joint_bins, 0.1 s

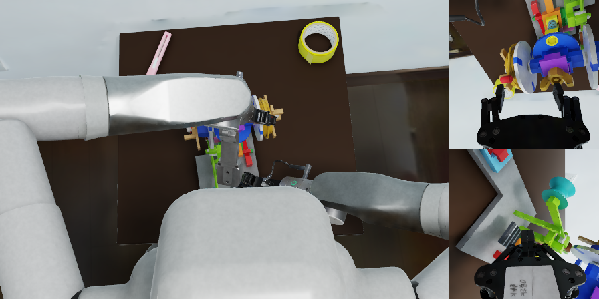R joints 40 46 -102 -96 -46 3 1, 290 -14 81, 29 71 -64, 25 59 77, 0. L joints -85 19 106 -100 29 -13 -60, 381 -39 244, 21 -21 -95, 22 96 -16, 65. Camera 10 23 1291, 28 -1 -96, -3 -100 0

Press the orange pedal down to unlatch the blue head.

128 128 128 128 128 128 128 0 125 126 130 133 131 111 132 241
